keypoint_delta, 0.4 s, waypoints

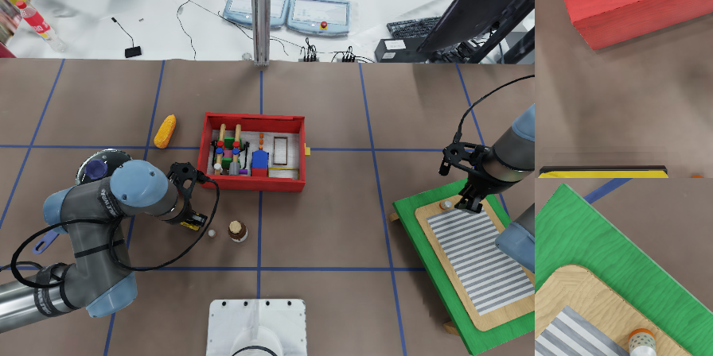R 508 613 178, 22 97 -13, 51 0 86, 37. L -208 700 145, 0 100 0, 94 0 -35, 43. Camera 788, 1 93 36, 100 -1 0

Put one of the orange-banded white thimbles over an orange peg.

R497550503497501497501500505 L500500500462500514538500486
